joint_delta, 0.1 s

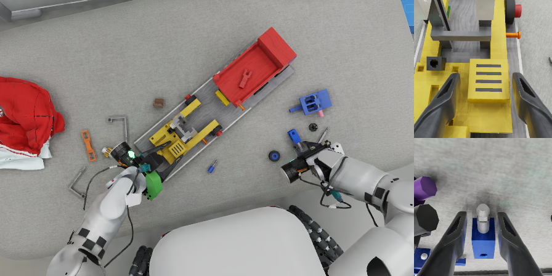R joints -35 -59 76 0 -108 22 -22, 220 -230 -1, 36 10 -93, -28 96 -1, 23. L joints -35 37 -61 13 -34 -20 -2, 274 62 62, 42 -79 -45, -88 -47 0, 38. Camera 204 9 1023, 9 -3 -100, -22 -97 1

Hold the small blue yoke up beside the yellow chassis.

R499502501501499500501496 L500500500500500500500499
